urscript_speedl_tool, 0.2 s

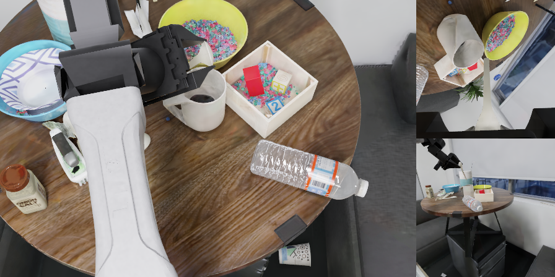R -3 512 417, 41 67 61, -32 -53 79, 33. Camera 761, 0 87 49, 100 0 0

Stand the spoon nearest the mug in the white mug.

speedl(in_tool([0.006, 0.001, 0.061, 0.04, -0.03, -0.22]), a=5)
rq_move(255)
